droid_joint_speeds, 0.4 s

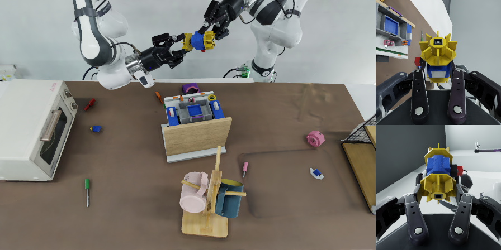R joints 13 -13 7 -149 118 79 -44, 335 -21 394, -12 90 43, -11 41 -90, 56. L joints -49 -45 -11 -156 -26 178 -61, 336 40 422, 62 -68 -39, 11 -42 90, 40. Camera 1031 -35 884, -58 3 -81, 1 100 2

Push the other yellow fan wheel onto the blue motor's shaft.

[0.02, 0.03, 0.01, 0.05, 0.01, 0.03, 0.01, 0.82, 0.00, 0.00, 0.00, 0.00, 0.00, 0.00, 0.00, 1.00]
